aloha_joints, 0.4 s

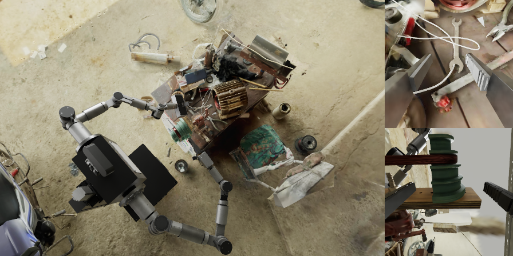R joints -27 30 23 -101 -8 -45 -3, 409 -159 472, 11 99 9, -2 -8 100, 92. L joints 26 90 10 -51 -29 36 -57, 648 82 81, 66 -26 -70, -45 -89 -10, 45. Camera 260 -331 1746, 16 17 -97, 73 -68 0
[0.459, 1.565, 0.170, -0.894, -0.514, 0.625, -1.003, 0.49, -0.473, 0.526, 0.398, -1.771, -0.142, -0.790, -0.057, 1.00]

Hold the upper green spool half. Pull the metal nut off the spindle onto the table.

[0.400, 1.562, -0.055, -0.853, -0.807, 0.785, -0.897, 0.49, -0.473, 0.526, 0.398, -1.771, -0.142, -0.790, -0.057, 1.00]
